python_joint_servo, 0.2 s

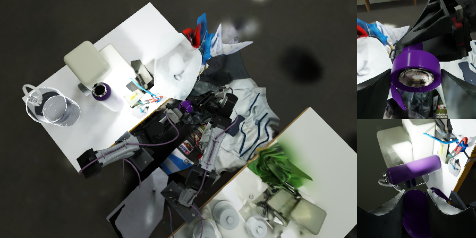R joints 24 122 108 -32 -60 52, 382 154 229, -3 93 -35, -5 -36 -93, 29. L joints -15 50 25 24 -15 0, 335 142 229, 100 -1 -2, -1 -100 -1, 67. Camera 153 -1 1256, 12 12 -99, 72 -69 0
right.servo_j([0.414, 2.121, 1.879, -0.554, -1.054, 0.905])
right.gripper.move(0.029)
left.servo_j([-0.267, 0.877, 0.435, 0.419, -0.260, 0.002])
left.gripper.move(0.067)

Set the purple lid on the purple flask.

right.servo_j([0.413, 2.116, 1.881, -0.555, -1.055, 0.903])
right.gripper.move(0.000)
left.servo_j([-0.269, 0.876, 0.431, 0.423, -0.259, 0.001])
left.gripper.move(0.026)
